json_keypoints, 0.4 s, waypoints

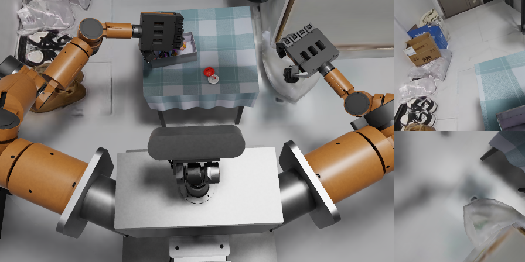R 450 -348 124, 8 8 -99, -99 9 -7, 52, tips -94 -74 149, -106 -127 153, -80 -143 151, -37 -90 43, -19 -109 35. L 599 108 101, 62 24 -75, 51 -84 16, 44, tips -93 73 150, -107 128 150, -72 134 150, -37 90 43, -19 109 34. Camera -219 0 1279, 34 -1 -94, -4 -100 -1
{"right": {"points": [440.4, -357.0, 242.8, 485.7, -350.7, 126.2, 414.6, -344.5, 120.9], "thumb": [-93.9, -73.5, 149.1], "index": [-105.5, -127.4, 153.0], "middle": [-79.8, -143.5, 151.1], "ring": [-37.3, -90.3, 42.6], "little": [-18.7, -109.1, 35.5]}, "left": {"points": [524.6, 79.5, 191.1, 615.3, 81.0, 106.2, 582.3, 135.2, 96.2], "thumb": [-93.3, 72.9, 149.8], "index": [-106.6, 128.4, 149.8], "middle": [-72.2, 134.1, 149.9], "ring": [-36.8, 90.4, 42.5], "little": [-18.6, 109.1, 34.0]}}

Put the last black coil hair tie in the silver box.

{"right": {"points": [440.2, -357.1, 242.6, 485.2, -350.9, 126.0, 414.7, -344.7, 120.8], "thumb": [-93.1, -74.3, 148.3], "index": [-105.3, -127.1, 152.9], "middle": [-80.6, -144.5, 151.2], "ring": [-37.2, -90.4, 43.0], "little": [-18.8, -109.2, 35.5]}, "left": {"points": [524.5, 79.6, 171.2, 614.5, 82.0, 85.9, 582.2, 134.7, 76.3], "thumb": [-94.1, 72.7, 150.1], "index": [-106.8, 128.7, 150.2], "middle": [-72.5, 134.5, 149.9], "ring": [-36.8, 90.5, 43.0], "little": [-18.7, 109.3, 34.3]}}
